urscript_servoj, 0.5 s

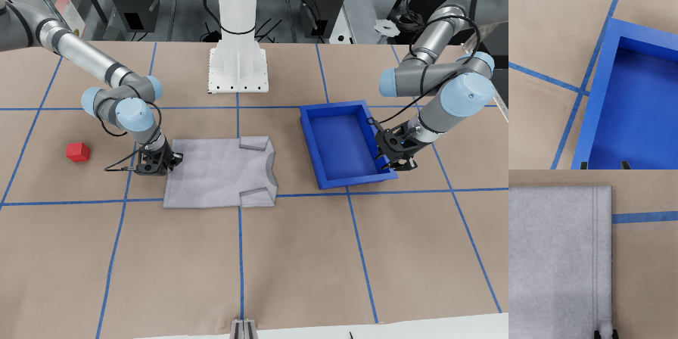R joints 39 -64 91 -79 115 64, 480 -261 18, 0 -1 -100, -6 -100 1, 12. L joints -60 -108 -100 -91 -128 29, 553 444 162, 0 0 -100, -94 -33 0, 34. Camera 855 -11 803, -41 7 -91, 6 100 5
servoj([0.6725, -1.1205, 1.5887, -1.3807, 2.0021, 1.1188]) # right
rq_move(220) # right
servoj([-1.0456, -1.8886, -1.7427, -1.5853, -2.2370, 0.5070]) # left
rq_move(157) # left

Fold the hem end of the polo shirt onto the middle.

servoj([0.6784, -1.1231, 1.6021, -1.3927, 2.0047, 1.1142]) # right
rq_move(255) # right
rq_move(156) # left
